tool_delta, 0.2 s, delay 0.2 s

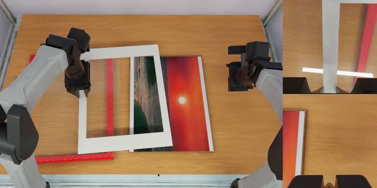R 345 782 362, -2 91 41, 100 1 4, 0. L -197 750 322, -2 100 7, 100 2 9, 23. Camera 843, 1 92 40, 100 -2 0

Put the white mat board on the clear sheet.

R500500500500500500502 L504432498499503504489
